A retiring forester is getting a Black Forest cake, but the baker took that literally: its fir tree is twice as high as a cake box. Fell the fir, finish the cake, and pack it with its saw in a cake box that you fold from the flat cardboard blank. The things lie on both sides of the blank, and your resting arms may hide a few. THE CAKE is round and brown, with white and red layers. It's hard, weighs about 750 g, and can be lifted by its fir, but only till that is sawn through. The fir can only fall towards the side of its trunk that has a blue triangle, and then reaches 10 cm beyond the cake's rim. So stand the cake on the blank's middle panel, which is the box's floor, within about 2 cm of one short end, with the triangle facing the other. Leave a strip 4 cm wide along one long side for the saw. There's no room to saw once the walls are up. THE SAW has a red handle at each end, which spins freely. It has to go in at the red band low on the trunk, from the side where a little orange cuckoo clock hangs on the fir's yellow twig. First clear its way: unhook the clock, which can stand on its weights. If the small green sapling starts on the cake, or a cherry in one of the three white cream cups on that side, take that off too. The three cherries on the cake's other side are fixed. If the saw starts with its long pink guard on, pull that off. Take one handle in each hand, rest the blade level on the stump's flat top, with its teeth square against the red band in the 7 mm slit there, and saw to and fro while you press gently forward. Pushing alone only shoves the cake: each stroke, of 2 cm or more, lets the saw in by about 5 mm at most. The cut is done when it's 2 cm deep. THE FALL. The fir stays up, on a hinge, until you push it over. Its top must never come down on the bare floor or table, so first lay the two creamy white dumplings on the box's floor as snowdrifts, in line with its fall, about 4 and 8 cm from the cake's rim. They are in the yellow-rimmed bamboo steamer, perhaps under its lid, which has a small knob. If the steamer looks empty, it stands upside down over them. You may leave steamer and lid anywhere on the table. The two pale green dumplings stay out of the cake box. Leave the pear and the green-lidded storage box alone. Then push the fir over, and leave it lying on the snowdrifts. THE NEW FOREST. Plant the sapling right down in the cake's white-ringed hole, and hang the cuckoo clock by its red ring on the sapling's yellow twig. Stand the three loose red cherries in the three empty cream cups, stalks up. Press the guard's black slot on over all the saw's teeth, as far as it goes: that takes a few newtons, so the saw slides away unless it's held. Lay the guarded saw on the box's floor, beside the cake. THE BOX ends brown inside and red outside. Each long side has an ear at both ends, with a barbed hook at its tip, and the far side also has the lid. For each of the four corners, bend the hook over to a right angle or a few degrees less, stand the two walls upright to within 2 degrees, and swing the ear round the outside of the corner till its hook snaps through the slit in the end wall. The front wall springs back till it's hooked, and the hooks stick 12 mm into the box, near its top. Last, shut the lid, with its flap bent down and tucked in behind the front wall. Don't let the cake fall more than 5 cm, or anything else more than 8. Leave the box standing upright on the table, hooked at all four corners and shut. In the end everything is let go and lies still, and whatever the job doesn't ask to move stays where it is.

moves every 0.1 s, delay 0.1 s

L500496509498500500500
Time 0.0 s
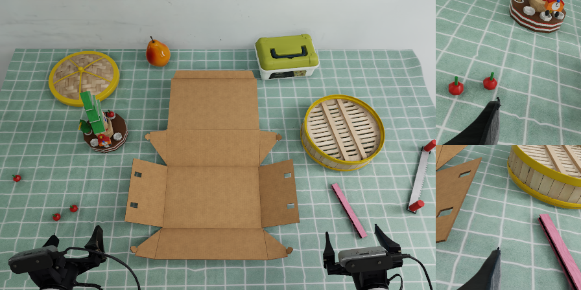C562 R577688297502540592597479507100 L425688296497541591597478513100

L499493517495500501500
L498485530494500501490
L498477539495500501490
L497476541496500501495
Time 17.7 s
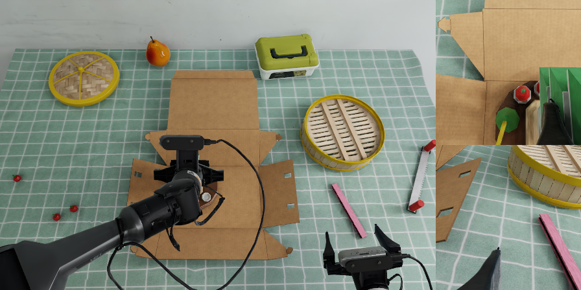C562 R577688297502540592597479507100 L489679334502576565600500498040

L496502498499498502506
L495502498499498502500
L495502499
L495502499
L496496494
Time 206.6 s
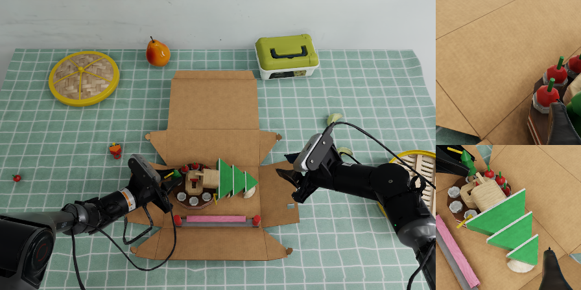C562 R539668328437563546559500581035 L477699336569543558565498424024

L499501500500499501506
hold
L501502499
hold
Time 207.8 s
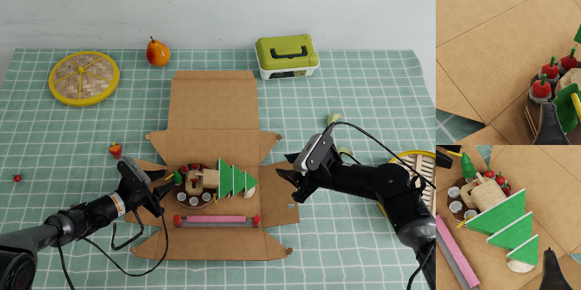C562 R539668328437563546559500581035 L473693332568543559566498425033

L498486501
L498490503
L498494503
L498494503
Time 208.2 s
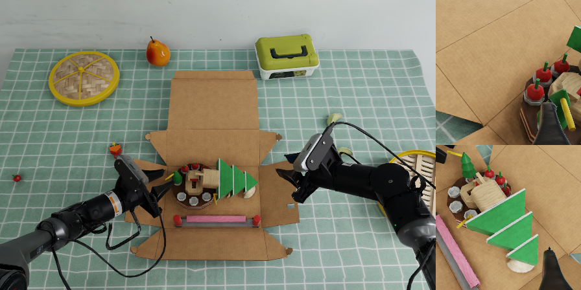C562 R539668328437563546559500581035 L473691331569544558565497424033

L498494504
L498494504
L499496503
L499497501
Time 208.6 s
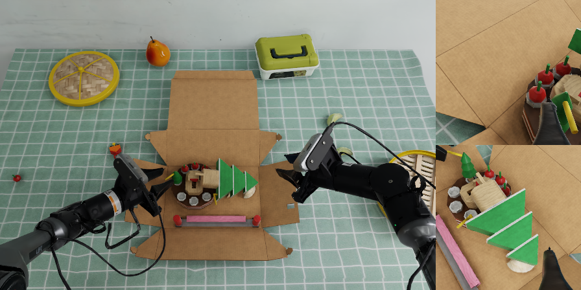C562 R539668328437563546559500581035 L473690331569543558566498425033

hold
hold
hold
hold
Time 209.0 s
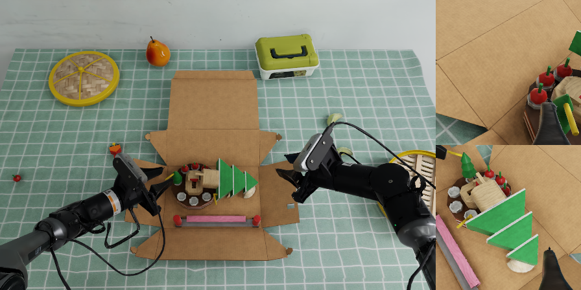C562 R539668328437563546559500581035 L472689331569543559566498425033

L493499502498493501500
L486498503496487502500
L479501502494481503500
L476505499492478503500
L473509496490477504500
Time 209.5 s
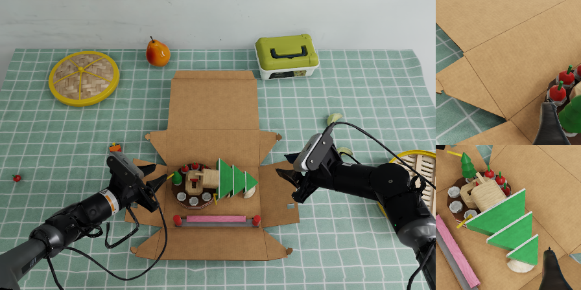C562 R539668328437563546559500581035 L467688333558547567576500435033

L471510494489477504500
L469512492488478505495
L468514490487479505495
L467516488485480505500
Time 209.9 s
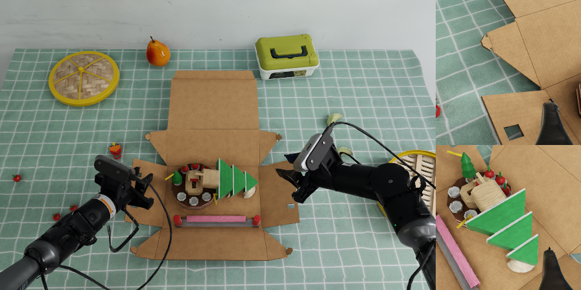C562 R539668328437563546559500581035 L457689332536557574590498457030

L467515486484481505500
L466513486484482504500
L465510487484482503500
L465510486482483502500
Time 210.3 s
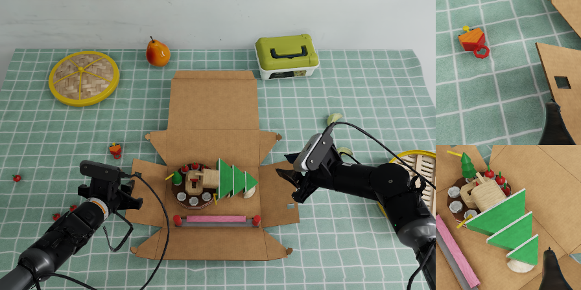C562 R539668328437563546559500581035 L446693329516570569598500478029

L465509485481484502500
L465509483481485500495
L464508483481485500495
L463507483480486499500
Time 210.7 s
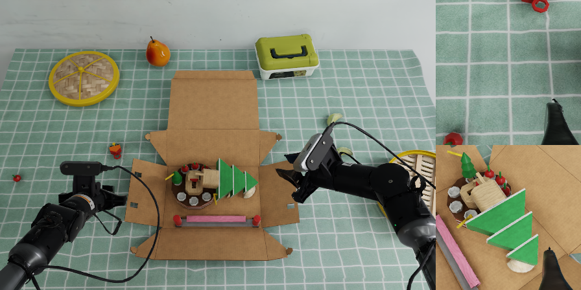C562 R539668328437563546559500581035 L433695324501583556600500498025

L464507484480487498500
L476507487485491498500
L480507488487494498500
L482507489488494498500
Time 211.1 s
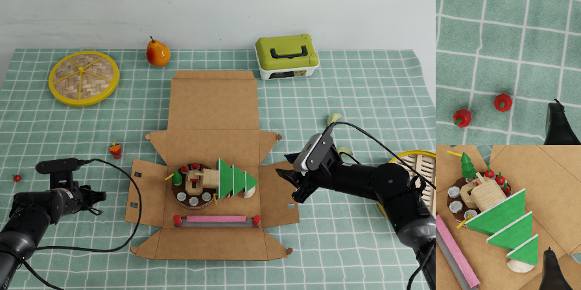C562 R539668328437563546559500581035 L422696320494592540599500513024

L481507490489494497500
L485506491490495497500
L490505493492497498500
L493505495493498498500
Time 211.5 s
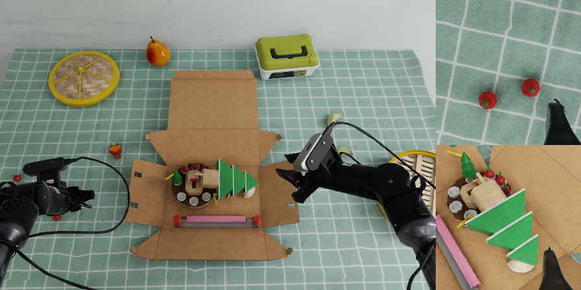C562 R539668328437563546559500581035 L415696317493595530598500521024

L494505495494498498500
L493505495494498498500
L494505495494498498500
L494505496494499498500
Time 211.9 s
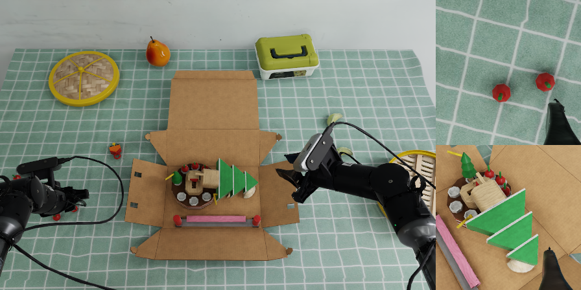C562 R539668328437563546559500581035 L412696316493597525597501524024

L495505496495499498500
L498505497496499498500
L501505497497500498500
L502504498
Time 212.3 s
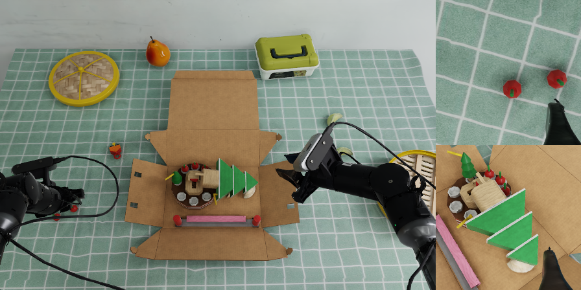C562 R539668328437563546559500581035 L410697315493597521597501526024

L502504499
L502504499
L503504499
L502503499
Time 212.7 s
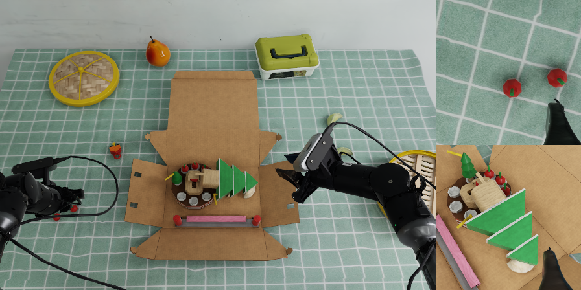C562 R539668328437563546559500581035 L410697315494598521597501525024

L501502499
hold
hold
hold
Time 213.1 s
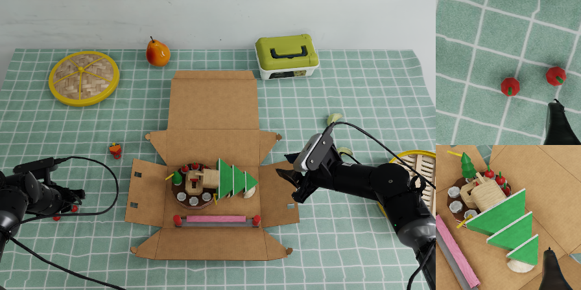C562 R539668328437563546559500581035 L410698315495598520597500525024

L500507502
L499514503
L499519505
L499520506
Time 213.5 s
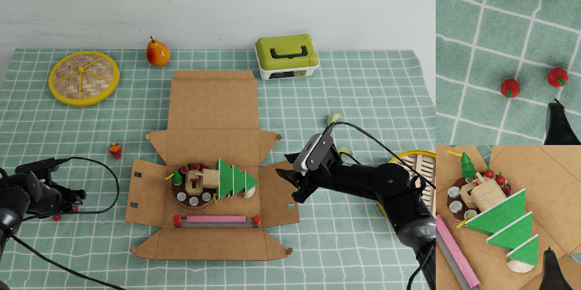C562 R539668328437563546559500581035 L410700315495598518597500525024

L499518505
L499515505
L499512504
L499510504
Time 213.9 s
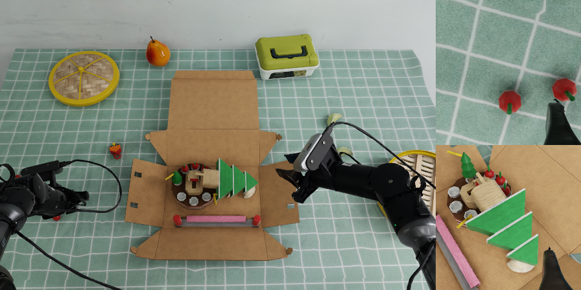C562 R539668328437563546559500581035 L410705317495598518597500525024

L500510503
L500510503
L500510503
L500507502
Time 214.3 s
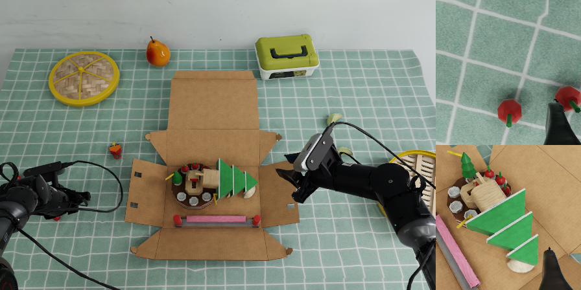C562 R539668328437563546559500581035 L410708317495598518597500525024

L500505501
L500503501
L500502501
hold
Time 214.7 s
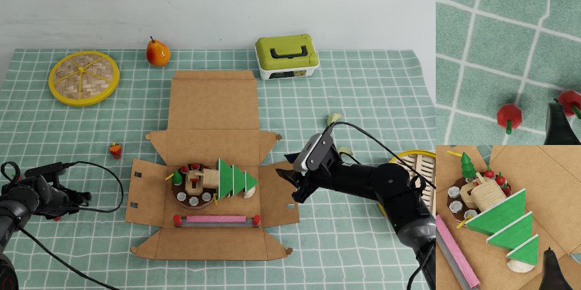C562 R539668328437563546559500581035 L410709318495598518597500525024

hold
L500501500502500500495
L501501500501500500495
L500500500501500500492
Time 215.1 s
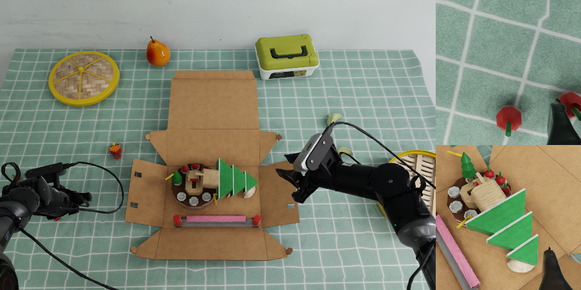C562 R539668328437563546559500581035 L410710318495598519597500525021

L500499500501500500492
L500499500501500500493
L500499500500500500494
L500499500500499500495
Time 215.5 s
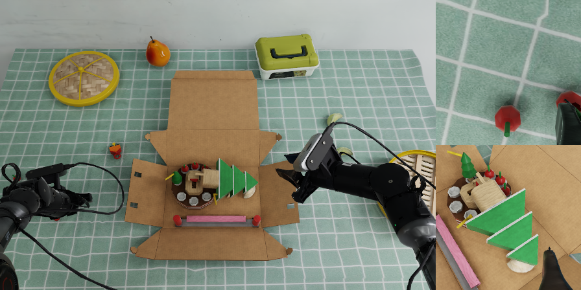C562 R539668328437563546559500581035 L410710318495598520597500525010

L499499501500499500495
L500499500
hold
hold
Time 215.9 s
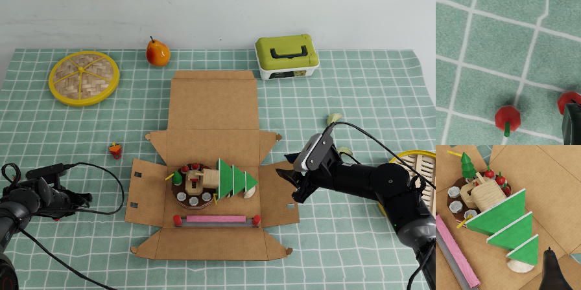C562 R539668328437563546559500581035 L410710318495598520597499525002

hold
L500493500500501500506
L500487500
L500477500
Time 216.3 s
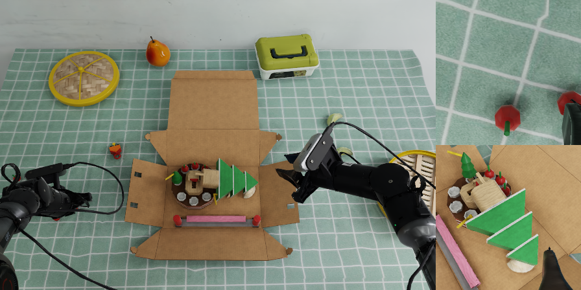C562 R539668328437563546559500581035 L410709318495598520597499526002

L500471499
L499473498
L499479498
L499488498
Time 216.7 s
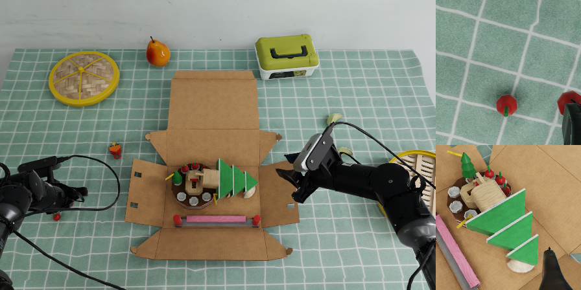C562 R539668328437563546559500581035 L410701318496598521597499525002

L499494498
L499498499
L499499499
L499498499
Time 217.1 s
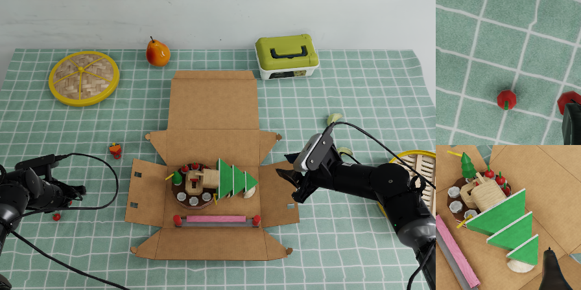C562 R539668328437563546559500581035 L410699318496598520597499525003

L499499499
L499499500
hold
hold
hold
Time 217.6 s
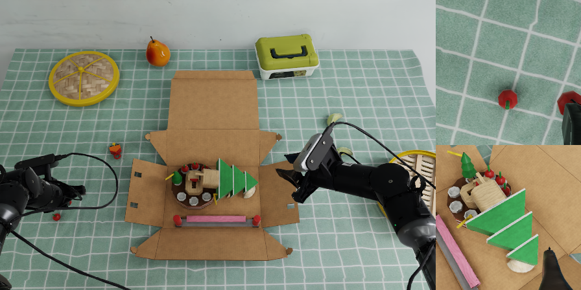C562 R539668328437563546559500581035 L410699318496598520597499525003

hold
L509498500
L519497501500502500500
L531495502499504499500
L540494502499505498500
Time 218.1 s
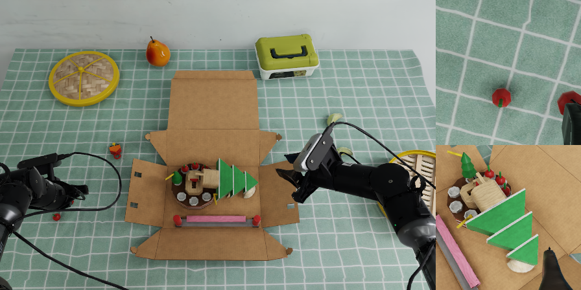C562 R539668328437563546559500581035 L413698318496598520597499524003

L540493501498505498500
L541493501498504498500
L542492501498504498500
L544492501498504498500
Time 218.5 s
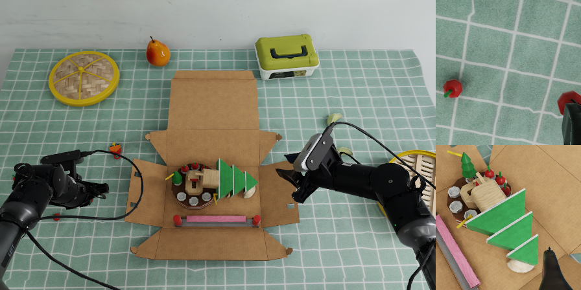C562 R539668328437563546559500581035 L426696319499598518598498518003

L530495501499503499500
L530496500499503499500
L535496500498504499500
L542494500498505499500
